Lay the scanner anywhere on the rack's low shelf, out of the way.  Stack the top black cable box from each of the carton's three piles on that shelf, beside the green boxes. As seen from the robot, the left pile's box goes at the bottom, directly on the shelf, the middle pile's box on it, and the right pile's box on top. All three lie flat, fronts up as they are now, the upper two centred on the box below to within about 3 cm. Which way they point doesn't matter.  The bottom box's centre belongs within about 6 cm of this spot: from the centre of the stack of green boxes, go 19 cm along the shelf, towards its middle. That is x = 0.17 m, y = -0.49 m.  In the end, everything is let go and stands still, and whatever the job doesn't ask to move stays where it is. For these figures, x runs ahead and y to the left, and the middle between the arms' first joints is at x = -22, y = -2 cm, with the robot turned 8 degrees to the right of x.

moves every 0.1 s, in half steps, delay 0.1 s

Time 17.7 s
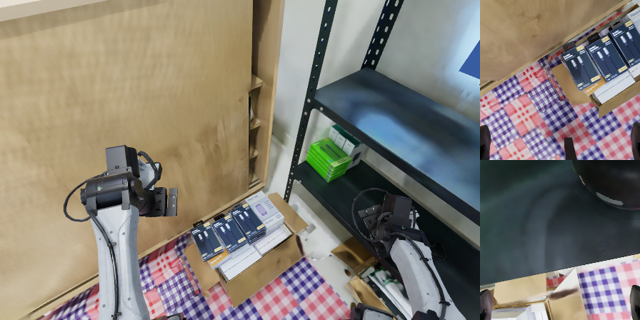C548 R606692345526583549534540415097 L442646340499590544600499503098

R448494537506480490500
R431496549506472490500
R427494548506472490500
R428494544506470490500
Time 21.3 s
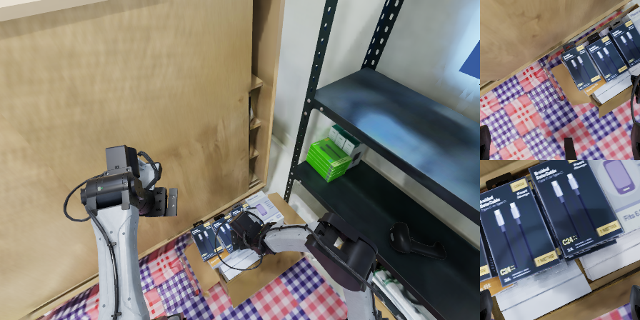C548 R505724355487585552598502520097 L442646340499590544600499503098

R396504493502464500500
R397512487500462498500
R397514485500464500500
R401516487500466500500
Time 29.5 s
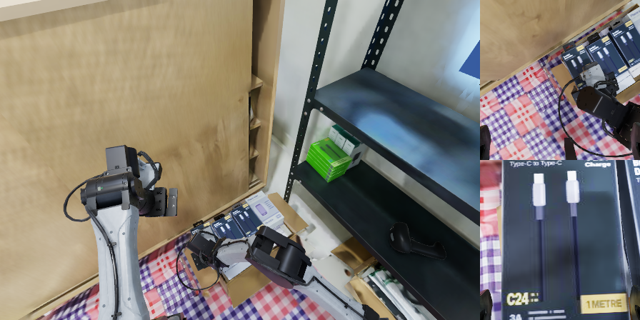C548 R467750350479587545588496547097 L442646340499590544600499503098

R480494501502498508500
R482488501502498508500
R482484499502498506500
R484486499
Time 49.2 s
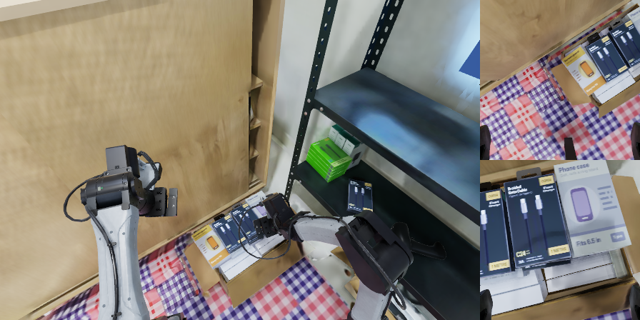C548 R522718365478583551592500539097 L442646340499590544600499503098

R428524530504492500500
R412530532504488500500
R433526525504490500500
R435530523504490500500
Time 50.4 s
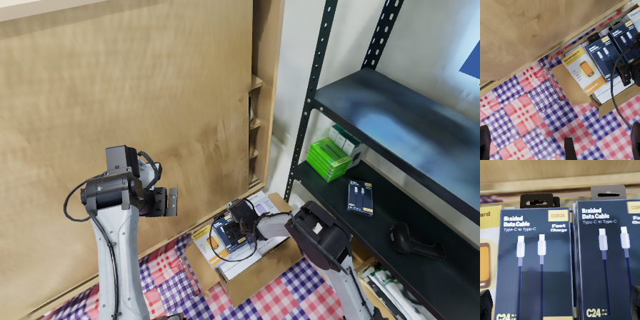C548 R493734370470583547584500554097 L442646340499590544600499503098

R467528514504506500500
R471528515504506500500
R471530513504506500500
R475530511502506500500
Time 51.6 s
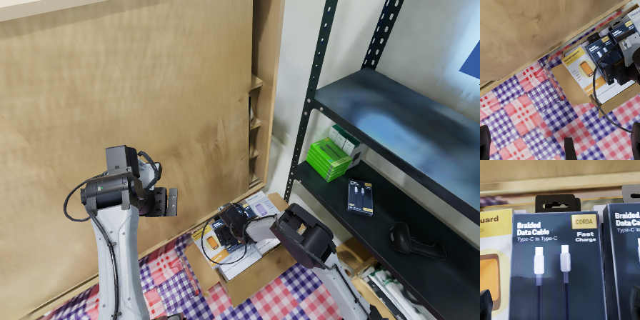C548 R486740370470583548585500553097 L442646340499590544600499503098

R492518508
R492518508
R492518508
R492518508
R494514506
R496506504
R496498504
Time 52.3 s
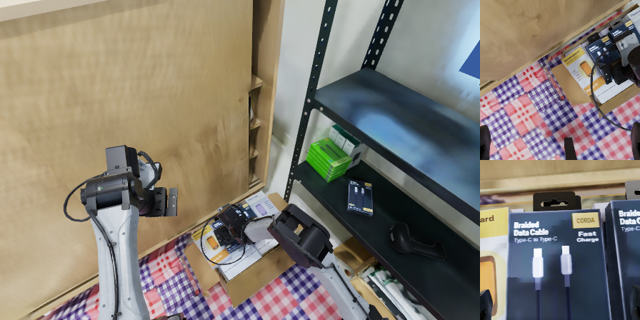C548 R485743371471583548585499552097 L442646340499590544600499503098

R496498504
R496498504
R496498504
R496498504
R496498504
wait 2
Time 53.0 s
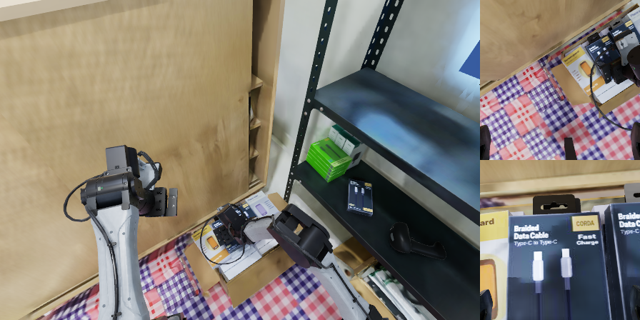C548 R485742371471582549586499551097 L442646340499590544600499503098

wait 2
R496506498
R492510496502498500500
R492516496
R496522496
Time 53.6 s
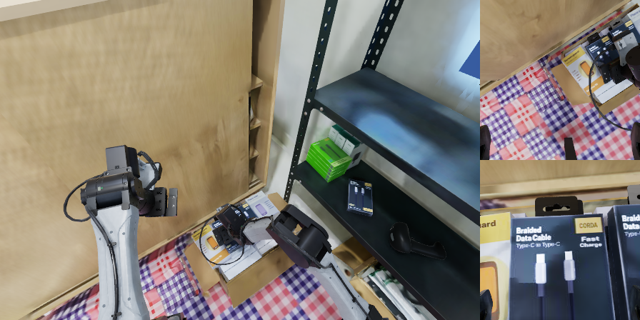C548 R484743371471582550586499552097 L442646340499590544600499503098

R500524498
R502522500
R502520500
R500516500
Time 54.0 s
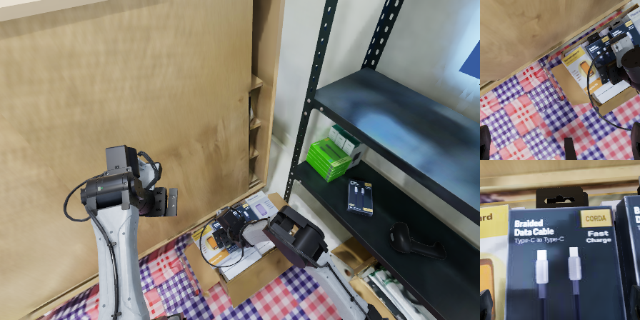C548 R483747371471582549585499552097 L442646340499590544600499503098

R500516500
R500516500
R500514500
R502510500
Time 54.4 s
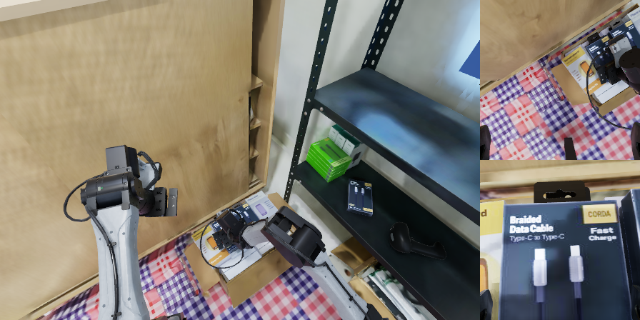C548 R483750371471582550585499552097 L442646340499590544600499503098

hold
hold
hold
R502502500498500500460
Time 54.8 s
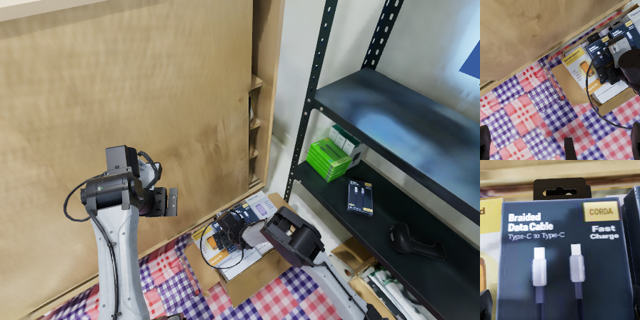C548 R483751371471582550585499552097 L442646340499590544600499503098

R502502500498498500460
R502500500498498500460
R502500498498498500460
R502500500498498500460
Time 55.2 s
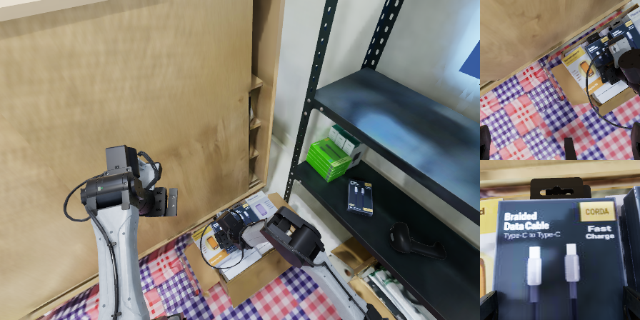C548 R483751371471582550585499552083 L442646340499590544600499503098

R502500500498498500460
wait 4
R490478494
R482454491
R482410493
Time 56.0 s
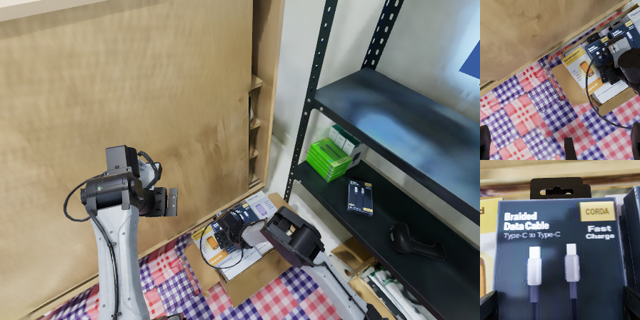C548 R483751371472583549585498552083 L442646340499590544600499503098

R478366493
R494334502508506508490
R485352515513506517490
R509352518513512515490
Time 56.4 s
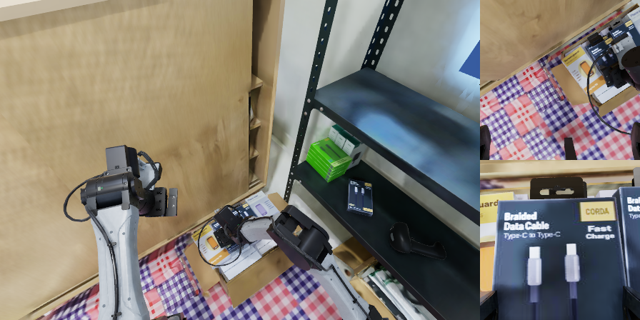C548 R484739368475586545585497553083 L442646340499590544600499503098

R560378505508518506490
R596382499504524504490
R618380506508530504490
R626380512508532506490
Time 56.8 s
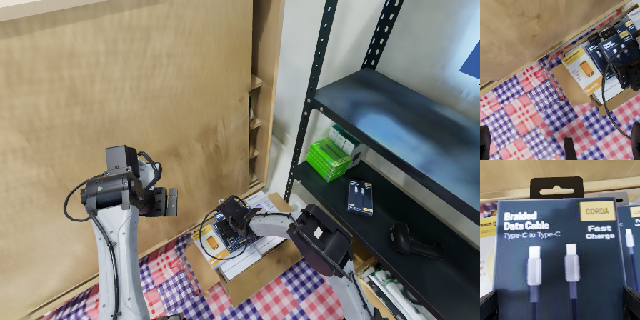C548 R491722367475584548588499548083 L442646340499590544600499503098

R616404506508530504490
R602426501508526502490
R594442495506522502490
R574460494504518500490
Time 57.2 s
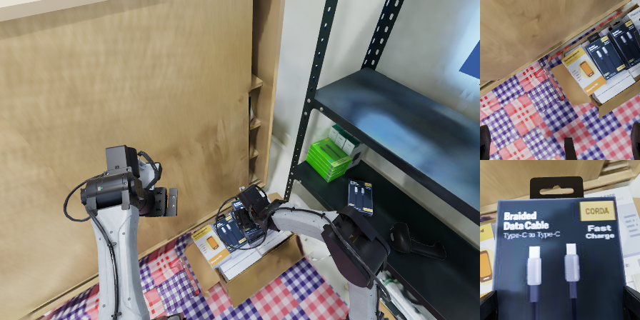C548 R507708369480583552593499536083 L442646340499590544600499503098

R576460496504518500490
R582460494504518502490
R598458493504520502490
R578460496506516502490
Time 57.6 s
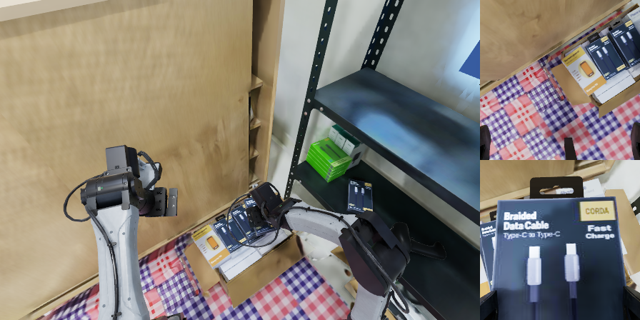C548 R519705368485583553596499529083 L442646340499590544600499503098

R575466492506516502490
R581474486504514500490
R597474485502516500490
R575474490504512500490
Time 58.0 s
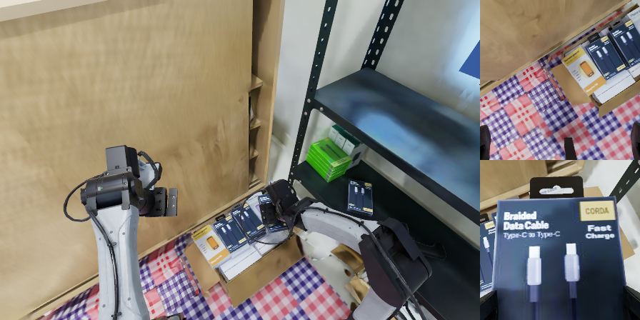C548 R531701368489583555598499520083 L442646340499590544600499503098

R571476488504510500490
R577484484502510500490
R593484483502514500490
R571484486502510500490
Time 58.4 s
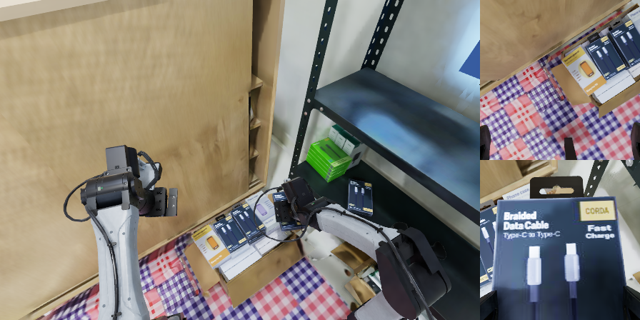C548 R543698368494583556599499512083 L442646340499590544600499503098

R569486483502508500490
R575488482502508500490
R589488478502512500490
R567486481502508500490
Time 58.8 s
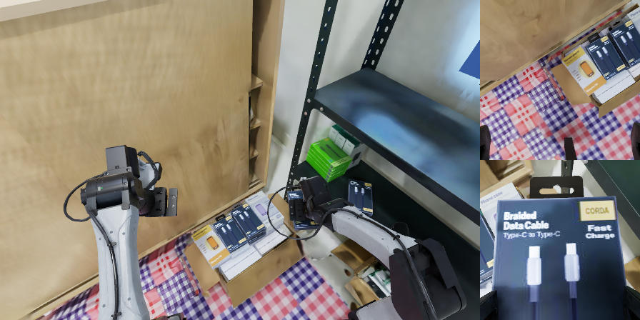C548 R556697368498582557600499504083 L442646340499590544600499503098

R565488485502506500490
R571492490502508502490
R587494488500510500490
R563494487502506500490
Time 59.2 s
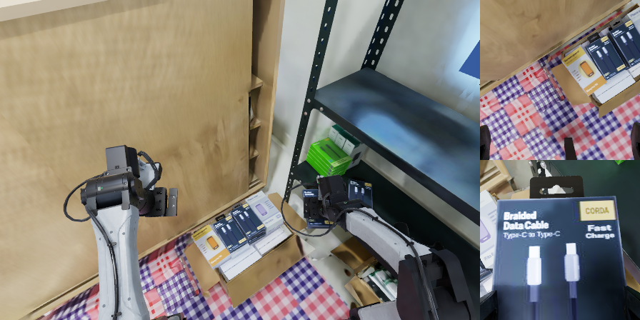C548 R568695368503582557600499497083 L442646340499590544600499503098

R558494493502506500490
R564496499502508502490
R580496508502512500490
R558496507502506500490
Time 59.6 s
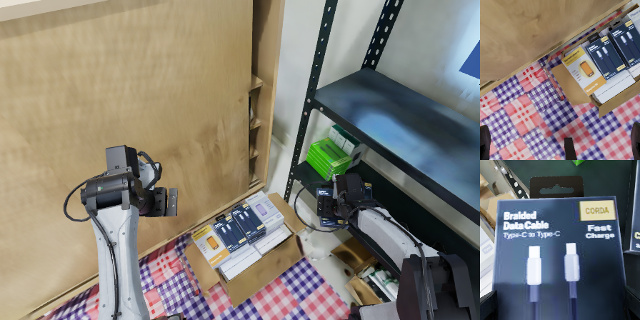C548 R580695368507583556599499489083 L442646340499590544600499503098

R553496521502506500490
R558492535504506500490
R574490546506510500490
R554488535506508500490
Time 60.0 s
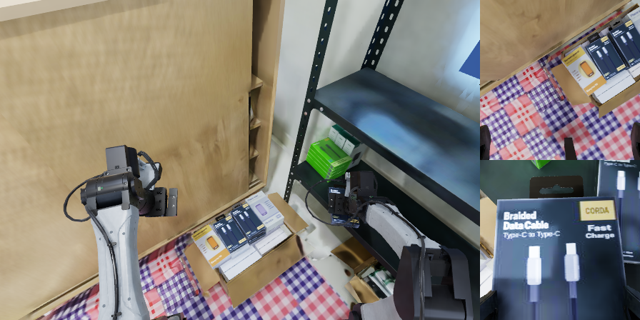C548 R591697371511584554598499483083 L442646340499590544600499503098

R550490539506506500490
R554492549506508500490
R567496557506512500490
R552494543506508500490
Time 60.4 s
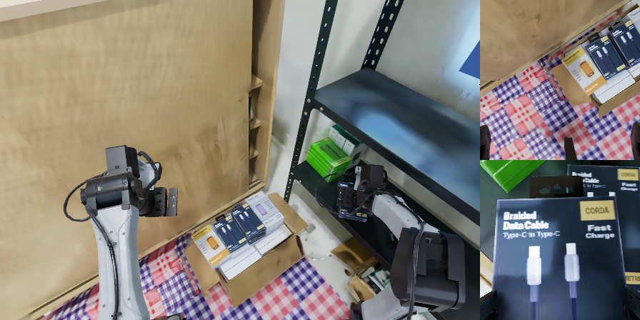C548 R601697378514583553597499477083 L442647340499590544600499503098

R550496543506508500490
R552496547506508500490
R556498549506510498490
R538496532506508498490
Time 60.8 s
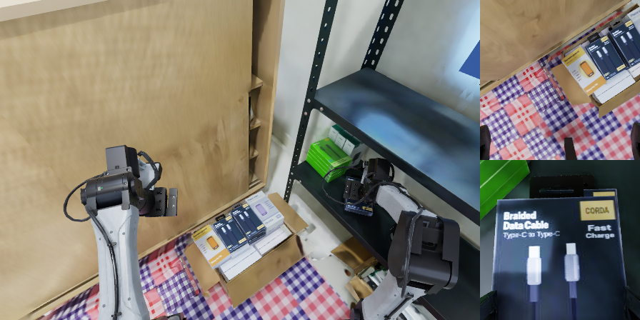C548 R609699385517583553596499471083 L442647340499590544600499503098

R527502523506504498490
R523506521506504498490
R525512521
R519508515
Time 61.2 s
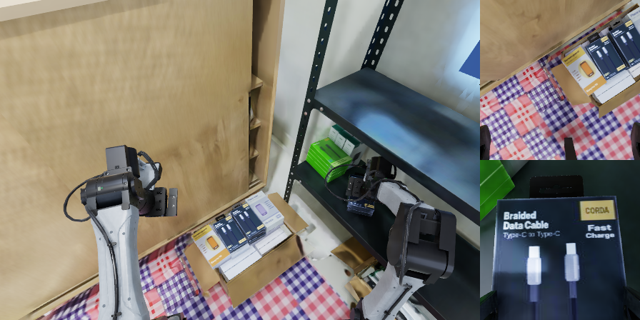C548 R613702389518583553595499469083 L442647340499590544600499503098

R513504513
R511500513
R509502510
R510506508
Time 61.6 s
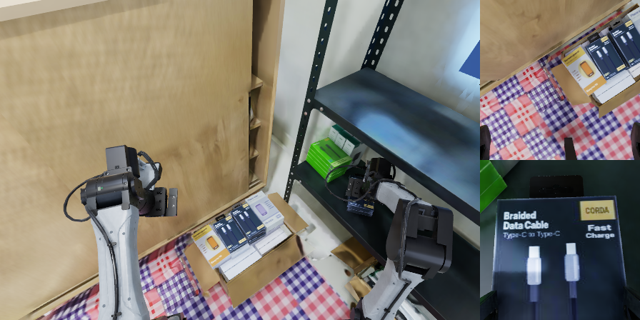C548 R614705390519583553595499468083 L442647340499590544600499503098

R510510506
R510512504
R508508500
R506504498
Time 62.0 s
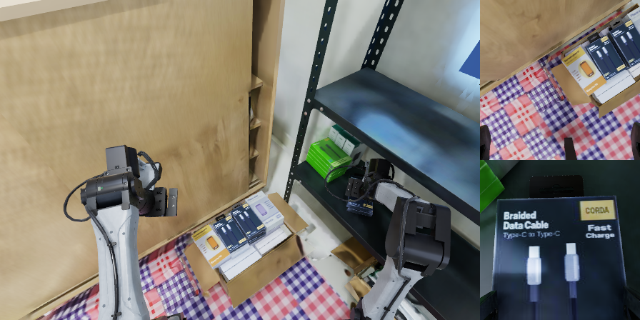C548 R615707391519582554595499468083 L442647340499590544600499503098

R506502498
R506502498
R506502496
R506500496
R506500496
R506500496
R506500496
R506500496
R506500496
R502502496
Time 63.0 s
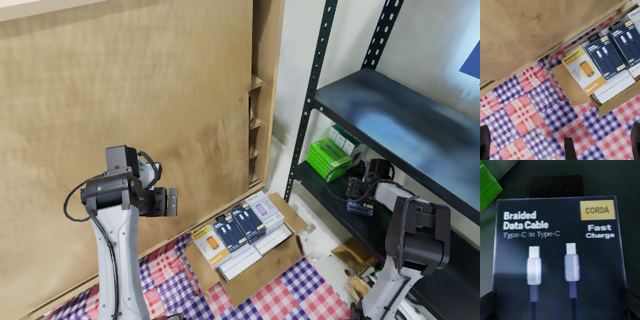C548 R615707392519582554595499468083 L442647340499590544600499503098

R500502496
R498502496
R498502496
R498502496
R498502496
R498502496
R498502496
R498502496
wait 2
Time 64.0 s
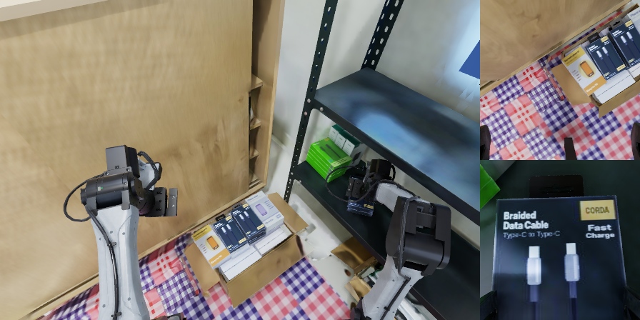C548 R616707391519582554595499468083 L442647340499590544600499503098

hold
R500498498500500500515
R500498498500500500515
R500498498500500500513
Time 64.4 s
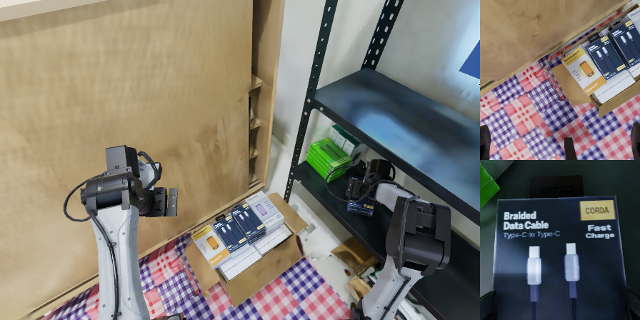C548 R616707391519582554595499468091 L442647340499590544600499503098

hold
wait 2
R494476492
R491454484
R474420469504496500500
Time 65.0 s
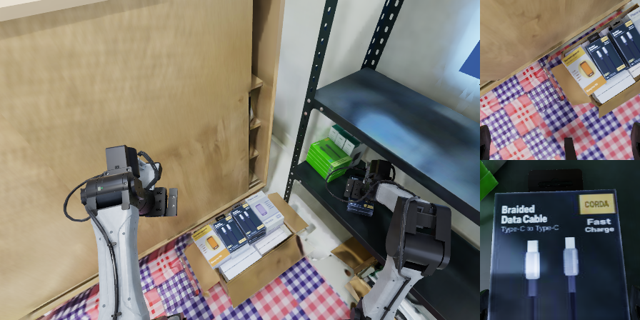C548 R615708390519583552595499468097 L442647340499590544600499503098

R460390462508494498500
R442410457510488499500
R428446460510482499500
R418482454504478500500
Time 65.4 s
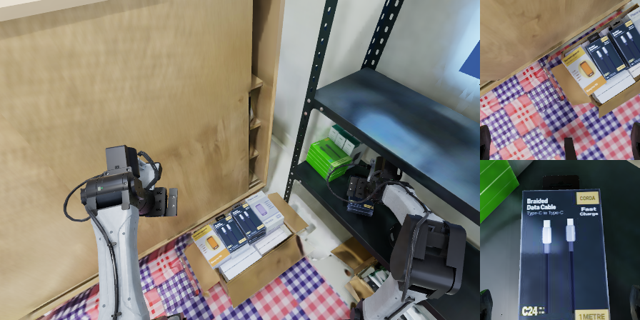C548 R610694382518582555595499470097 L442647340499590544600499503098

R440496467500482500500
R437494475502480500500
R429494476504478500500
R413498470504474500500
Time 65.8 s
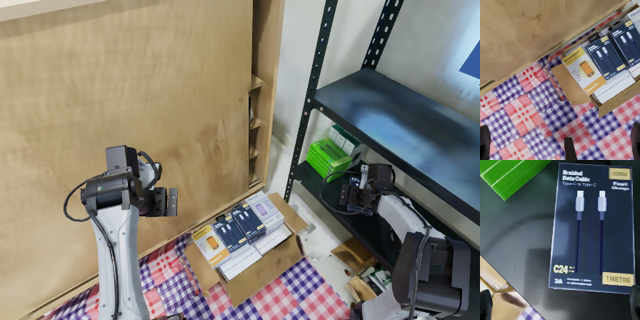C548 R600694375512582556598500479097 L442647340499590544600499503098

R435492483506482500500
R434498493506482500500
R428508498506480500500
R412518496504476500500
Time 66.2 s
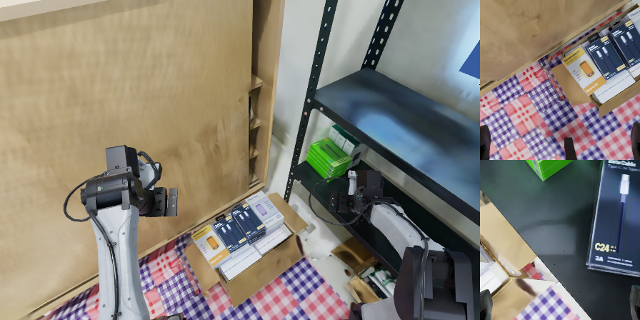C548 R589695372505581558600500491097 L442647340499590544600499503098

R436510497504484500500
R436510503504486500500
R431514509504484500500
R417524510504482500500
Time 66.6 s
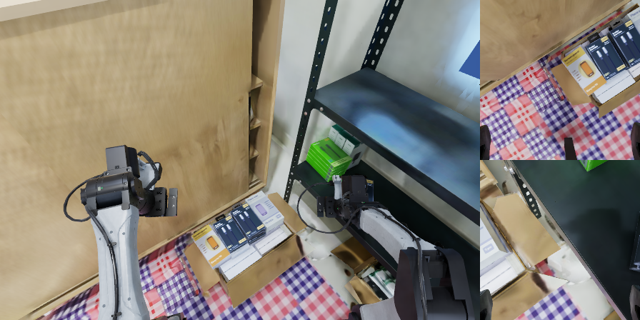C548 R578698371498580559600500503097 L442647340499590544600499503098

R444526505500488500500
R444538505496490500500
R437542511498488500500
R421548514498484500500
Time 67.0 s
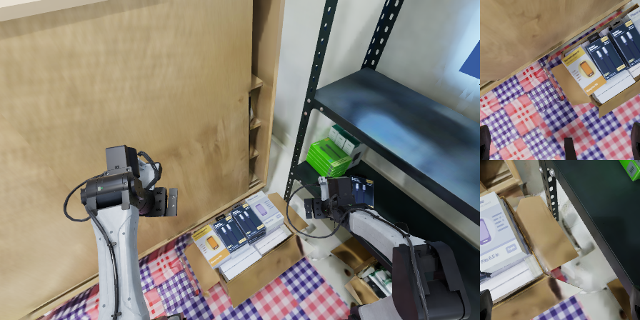C548 R567700373491578561599501513097 L442647340499590544600499503098

R446542505496490498500
R446540507496490498500
R437540513498488498500
R423546516498484498500
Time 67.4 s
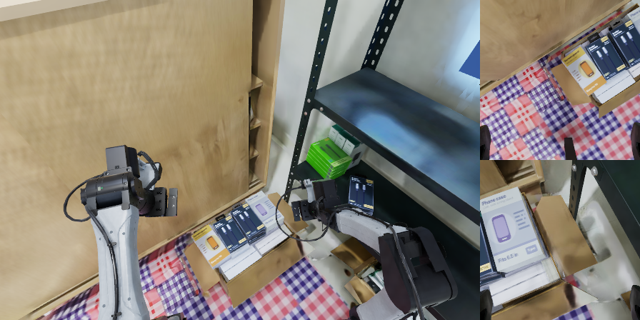C548 R556706375485578560597501523097 L442647340499590544600499503098

R443532515498490498500
R443522523502490500500
R432516533506488500500
R416522536506484500500
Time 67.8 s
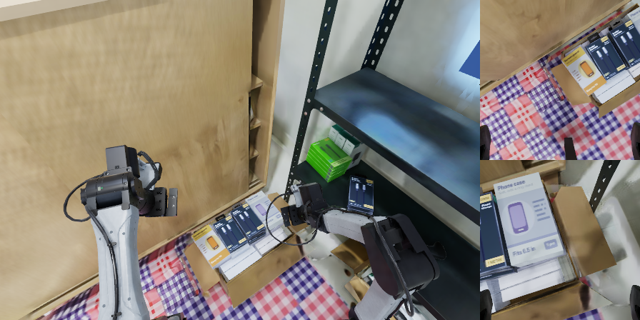C548 R547713375481580557595501531097 L442647340499590544600499503098

R435518527504488500500
R435520527506488500500
R428522532506486500500
R414530532506480500500
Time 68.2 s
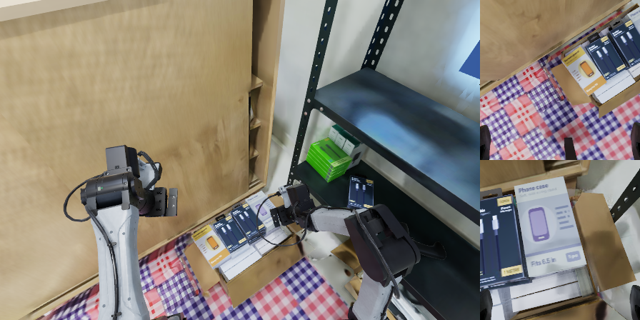C548 R537718377476579556592501538097 L442647340499590544600499503098

R435522525504486500500
R433526523504486500500
R425530526506484500500
R413542526504482500500
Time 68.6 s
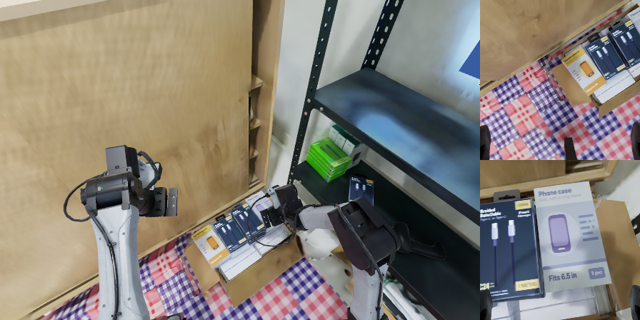C548 R528723380472579555589500545097 L442647340499590544600499503098

R433534517502486500500
R437536519504492502500
R437534523504496502500
R433540521
